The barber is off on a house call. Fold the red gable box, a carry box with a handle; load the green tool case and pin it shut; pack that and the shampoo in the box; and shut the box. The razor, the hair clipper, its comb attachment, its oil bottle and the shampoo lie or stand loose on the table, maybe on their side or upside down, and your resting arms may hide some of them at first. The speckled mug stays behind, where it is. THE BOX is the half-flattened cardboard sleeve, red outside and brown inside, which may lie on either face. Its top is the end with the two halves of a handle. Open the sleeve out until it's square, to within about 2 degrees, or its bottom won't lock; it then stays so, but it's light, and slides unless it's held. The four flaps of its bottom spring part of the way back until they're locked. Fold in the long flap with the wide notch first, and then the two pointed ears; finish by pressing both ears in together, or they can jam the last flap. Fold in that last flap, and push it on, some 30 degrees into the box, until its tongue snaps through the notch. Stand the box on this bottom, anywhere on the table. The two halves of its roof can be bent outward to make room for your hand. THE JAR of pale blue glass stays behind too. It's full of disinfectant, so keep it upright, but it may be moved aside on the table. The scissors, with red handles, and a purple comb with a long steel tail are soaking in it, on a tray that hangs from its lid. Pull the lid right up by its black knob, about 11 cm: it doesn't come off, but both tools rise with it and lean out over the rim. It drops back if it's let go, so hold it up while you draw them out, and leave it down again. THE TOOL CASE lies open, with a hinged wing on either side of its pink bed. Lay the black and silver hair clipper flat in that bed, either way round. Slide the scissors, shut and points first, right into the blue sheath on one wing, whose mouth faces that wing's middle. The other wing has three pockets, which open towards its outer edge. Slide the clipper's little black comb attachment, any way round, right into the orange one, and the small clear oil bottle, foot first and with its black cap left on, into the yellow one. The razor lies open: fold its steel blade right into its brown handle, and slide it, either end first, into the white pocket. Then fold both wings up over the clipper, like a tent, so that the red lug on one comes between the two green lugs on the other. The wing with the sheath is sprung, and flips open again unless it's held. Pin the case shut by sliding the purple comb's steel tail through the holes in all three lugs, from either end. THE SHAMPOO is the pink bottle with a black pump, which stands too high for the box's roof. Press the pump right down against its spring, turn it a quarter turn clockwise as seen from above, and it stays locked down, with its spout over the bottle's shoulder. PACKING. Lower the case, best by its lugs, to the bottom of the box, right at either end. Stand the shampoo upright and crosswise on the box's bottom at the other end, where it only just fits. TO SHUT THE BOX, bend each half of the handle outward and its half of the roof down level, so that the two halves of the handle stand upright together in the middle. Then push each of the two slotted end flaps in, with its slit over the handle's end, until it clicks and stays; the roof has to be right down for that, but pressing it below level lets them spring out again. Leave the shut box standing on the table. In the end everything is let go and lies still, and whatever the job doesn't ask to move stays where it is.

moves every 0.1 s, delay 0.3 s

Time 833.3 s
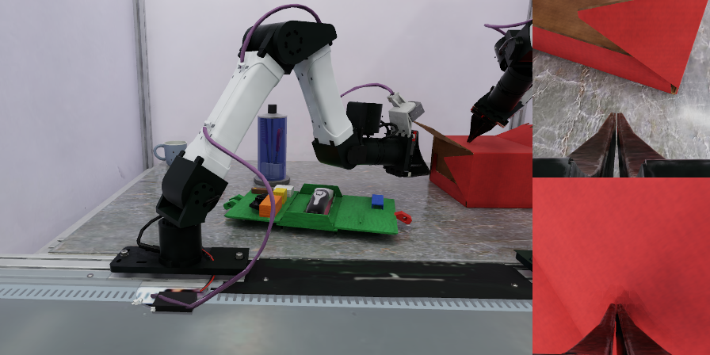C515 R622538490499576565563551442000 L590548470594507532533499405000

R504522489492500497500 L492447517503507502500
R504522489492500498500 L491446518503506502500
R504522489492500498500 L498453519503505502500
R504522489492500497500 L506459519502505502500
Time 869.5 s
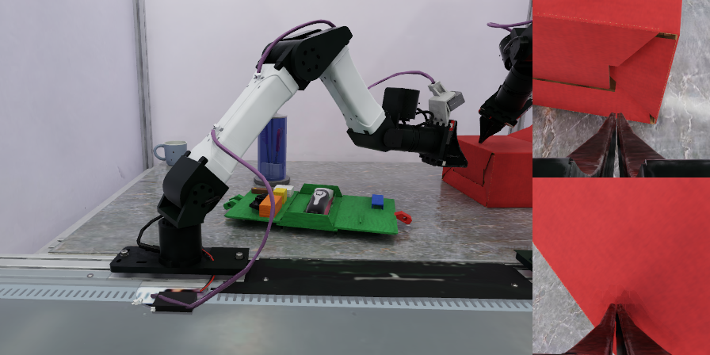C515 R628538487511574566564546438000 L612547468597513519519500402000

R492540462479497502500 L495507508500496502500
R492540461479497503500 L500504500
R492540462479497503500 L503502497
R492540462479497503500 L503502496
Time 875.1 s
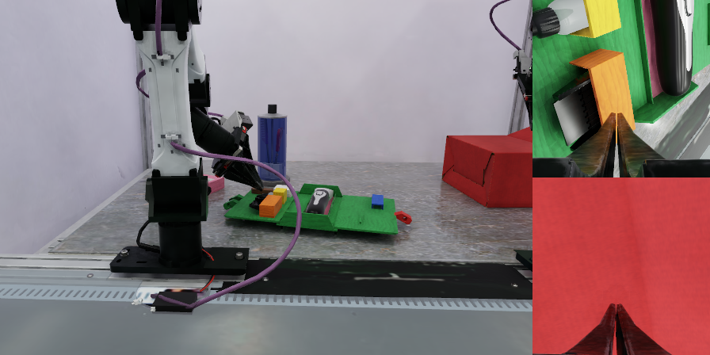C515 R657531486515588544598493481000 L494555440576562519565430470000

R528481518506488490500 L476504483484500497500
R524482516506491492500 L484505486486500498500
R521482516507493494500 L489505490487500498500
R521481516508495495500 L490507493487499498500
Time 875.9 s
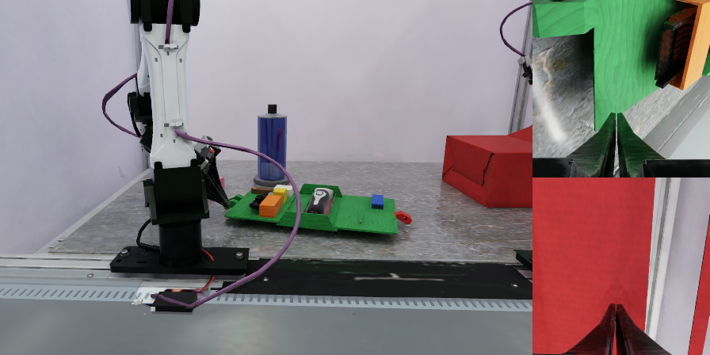C515 R672532487518589541598481499000 L480563437575566508566426488000

R513481517510497497500 L494501497491498497500
R514482516510498497500 L494500496491498497500
R513481517510498497500 L495499497492499497500
R511481517510499497500 L497497496493499497500
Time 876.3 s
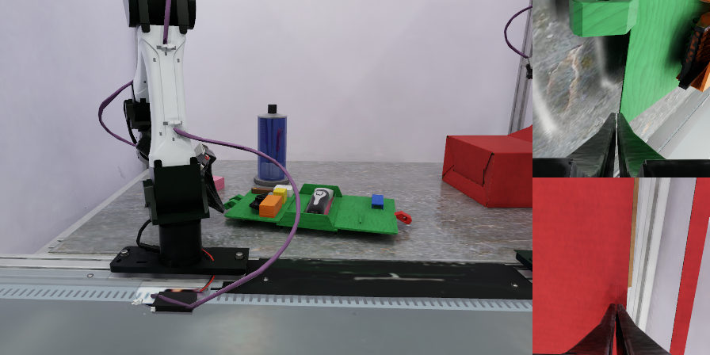C515 R674532487517590541598480501000 L478566437575566505567426492000

R509480517510499497500 L500495495493499497500
R508479516510499498500 L501494495494499497500
R507479516510499498500 L501493495494499497500
R507479516510500498500 L501493495494499496500
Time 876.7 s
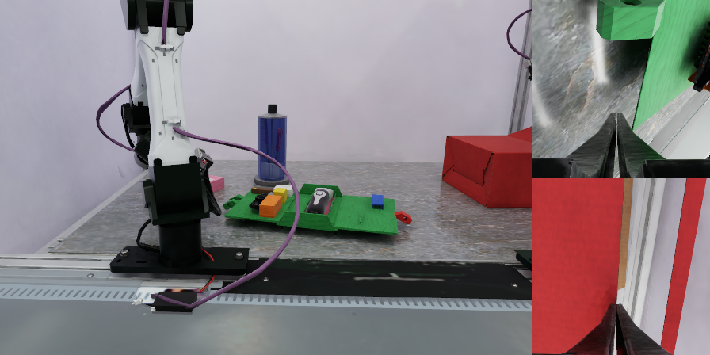C515 R676533487517590541598480503000 L477567438574567504567426494000

R506482514509500498500 L502494495494499496500
R505487511507500498500 L502495494495499497500
R503491508505500498500 L503496494496499497500
R502493505504500499500 L502496496
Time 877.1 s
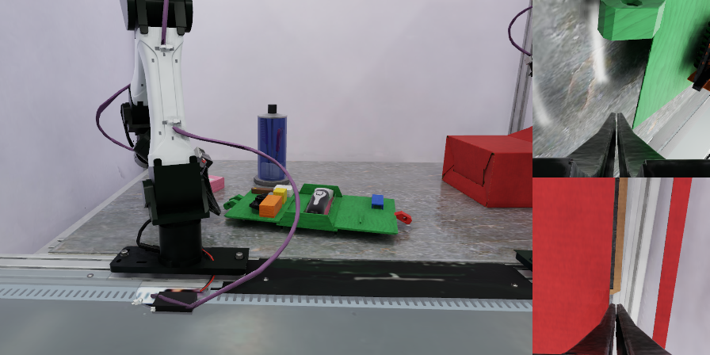C515 R677530489518588544598479502000 L476567438574567503567426496000

R501495503 L502498498
R500496501
R500497499
R499497498
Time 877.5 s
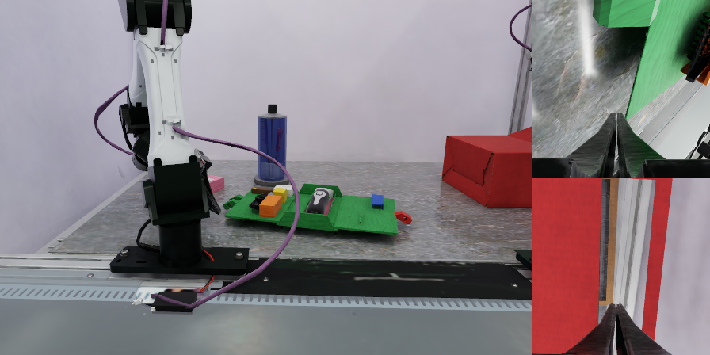C515 R678529491519586548598478502000 L477566436576565501565424499000

R499498498
R499498498
R499498498
R499498498
R499498498
R499498498
R499498498
R500499498
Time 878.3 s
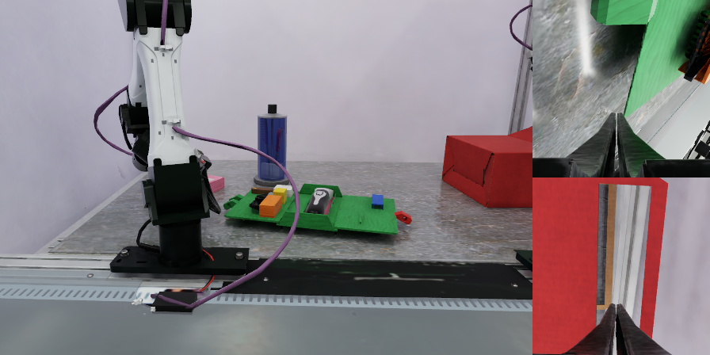C515 R678529492519585549597478502000 L477566436576565501565424499000

R500501498
R500503498
R500503498
R500503499
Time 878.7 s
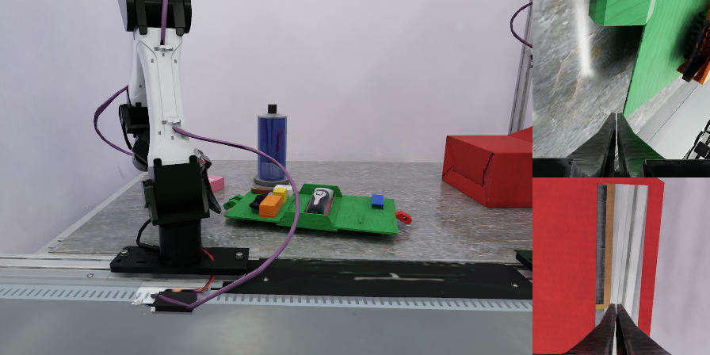C515 R678527492519585549597477501000 L477566436576565502565424499000

R499503499
R499503499
R501509499 L501506500
R502515499 L502513502
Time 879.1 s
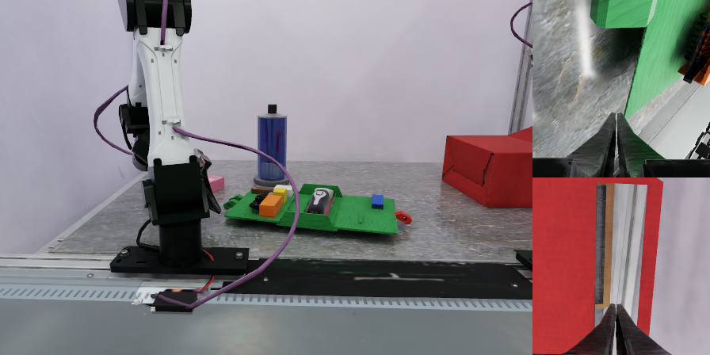C515 R678527492519585549597477501000 L477566437576565502565424499000

R504520499 L503519504
R506519502 L504523505
R508516505 L504518504
R508514507503499498500 L503511503
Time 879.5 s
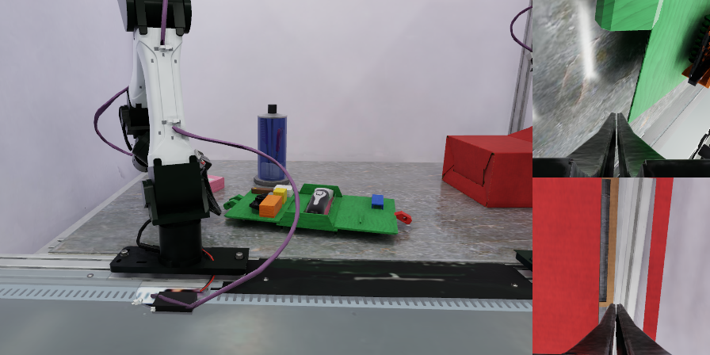C515 R678532490518587547598479502000 L477568437576565503565424498000

R507511508503499498500 L509504501
R505509507503498498500 L516501498
R504509507503498498500 L522500495
R504510506502498499500 L522499496
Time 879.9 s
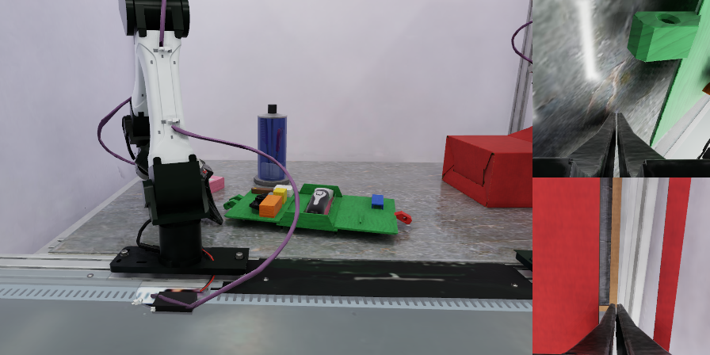C515 R679537490518587546598479500000 L478572438576565503565424499000

R503506505 L511487501502499503500
R502503506 L504475505502499502500
R499502505 L501464505
R496503505 L502456502
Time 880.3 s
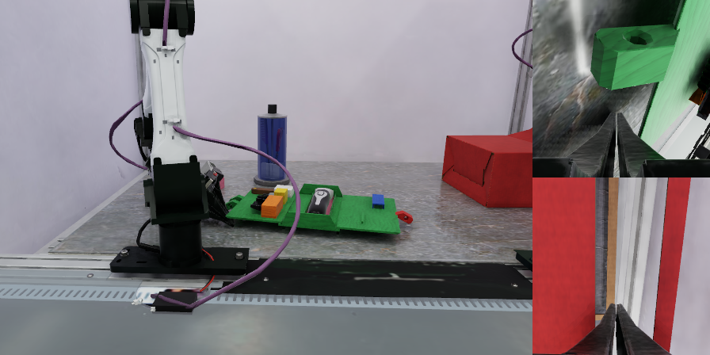C515 R680540490519586547598478500000 L485572435577564500564423499000

R489503505 L507453499
R483502506 L512452496497499499500
R476501507 L519454493496499499500
R468498509 L524456492495499498500
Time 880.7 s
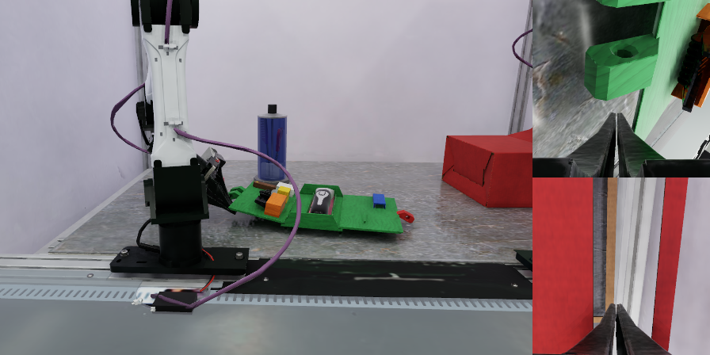C515 R680540490519586547598478500000 L485564436575566504566425496000

R460497511 L529460491495498498500
R458497512 L532463492495497497500
R457498511 L535468492495497497500
R457498510 L536472492495496497500
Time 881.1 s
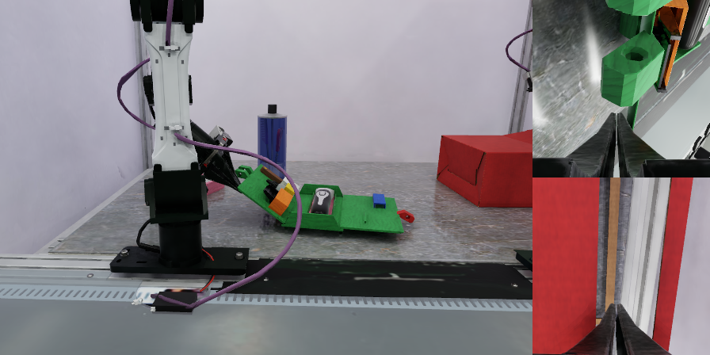C515 R675541490518586547598479501000 L489554435575567503567426494000

R457499509 L538482493496496497500
R456498509 L539490494497495498500
R458499509 L533498497497495498500
R461499509502502499500 L525501502498495499500
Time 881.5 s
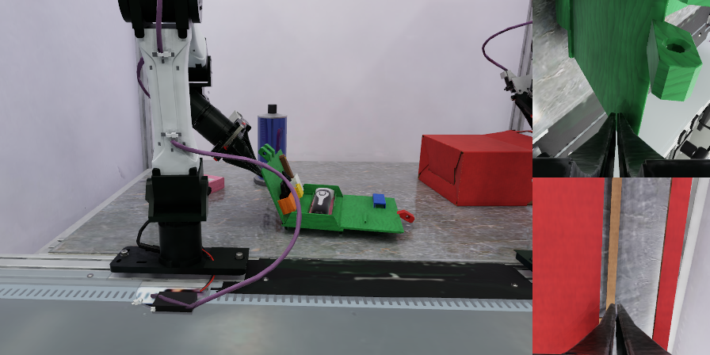C515 R663541493518586547598478503000 L500545431575566501566425495000

R472499507502502499500 L515501508500494499500
R476499506502503499500 L512502508501495500500
R479499505502503499500 L511502507502496500500
R479499506 L510503506503497501500
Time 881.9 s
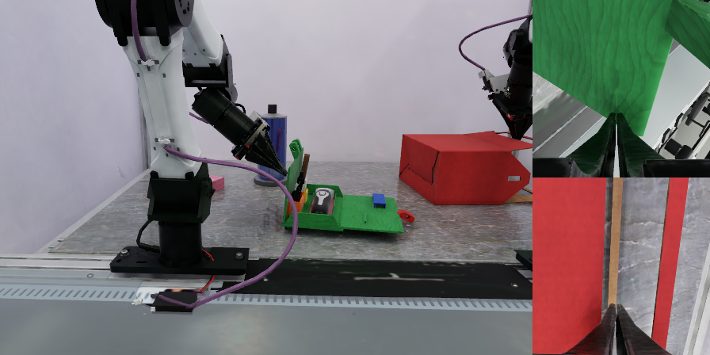C515 R651541495517586548598479504000 L509544427576565499565424499000

R482499505 L507503507503498501500
R483499505 L506504507504498501500
R486498505 L506504507504498502500
R486499505 L507506506504498502500
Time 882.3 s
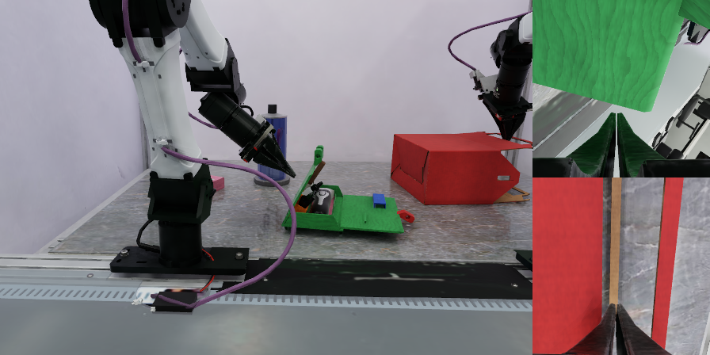C515 R645541496518586548598478502000 L513545426577564499564423502000

R484499505 L507506506504498502500
R486499505 L504505508505497502500
R487499504 L502503509505497502500
R487499504 L500502510505498503500
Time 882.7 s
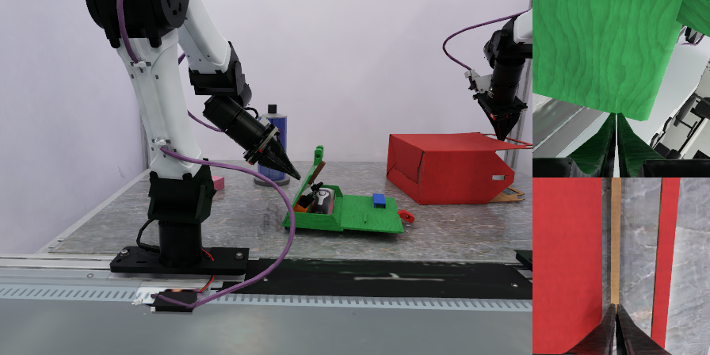C515 R642541497518586548598478501000 L515546425578563498563422502000

R489499504 L500501509505498503500
R490499504 L500502508504499503500
R492499504 L500501508504499503500
R494499503 L499501508504499502500
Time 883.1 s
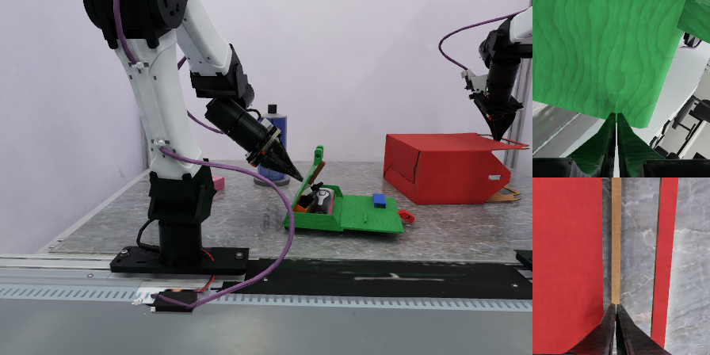C515 R641541497519586548598478501000 L516547425578563499563422502000

R494499503 L499500507503499501500
R494499504 L500499505
R496499503 L500498503
R498499503 L500498502
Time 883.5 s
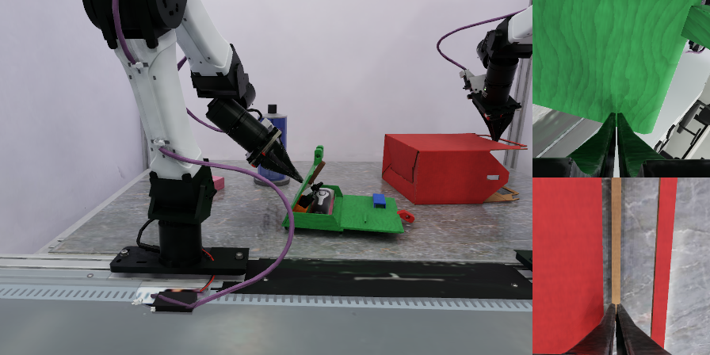C515 R639541497519586548598478501000 L516548427576565501565424501000

R501499503 L500498502
R501499502 L500498501
R501499502 L500498501
R501499502 L500498501
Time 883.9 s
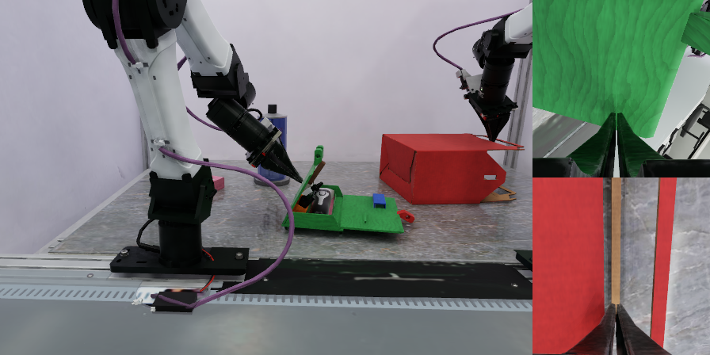C515 R638541498519585548597478501000 L516548427576565502565424500000

R501499502 L501498501
R501499502 L501498501
R501500502 L501498501
L500498501
R501502500
R501502500
R501502500
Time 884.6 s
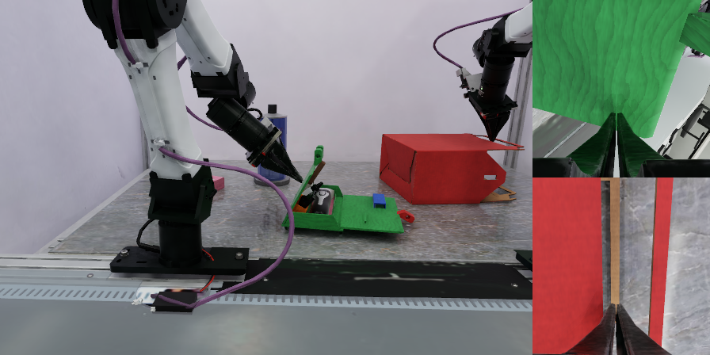C515 R638540498519585549597477501000 L516547427576565502565424500000

R501502500
R501502500
R501502500
R501502500
R501502500
R501502500
R501502500
R501502500
R500488495500500503500 L496496499
R500473490501500506500 L491492499
R498465487501500507500 L489490498
R497469474503502513500 L478486498501501501500
R496475460504503519500 L469483496502502502500
